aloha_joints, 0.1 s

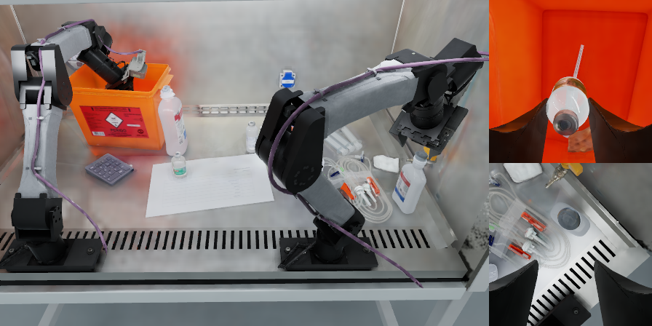R joints -63 54 61 -57 -12 -14, 129 -502 219, 46 -46 -76, -71 -71 0, 58. L joints -1 135 129 -74 33 92, 496 234 122, 13 -56 -82, -98 6 -20, 40. Camera -472 -128 681, 76 0 -64, 0 -100 -1
[-0.022, 2.349, 2.253, -1.298, 0.582, 1.610, 0.46, -1.098, 0.949, 1.058, -0.993, -0.206, -0.237, 0.67]

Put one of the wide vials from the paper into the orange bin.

[-0.022, 2.372, 2.142, -1.241, 0.547, 1.608, 0.00, -1.098, 0.949, 1.058, -0.993, -0.206, -0.237, 0.67]
